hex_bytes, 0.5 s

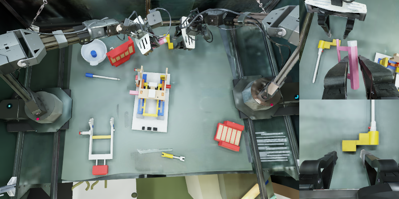R 118 827 505, -37 93 4, -7 -7 99, 43. L 29 712 437, 67 72 17, 27 -2 -96, 16. Camera 861, -1 97 26, 100 1 0

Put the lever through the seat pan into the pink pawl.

8167F189D8008008004C6800800800800800800FFF
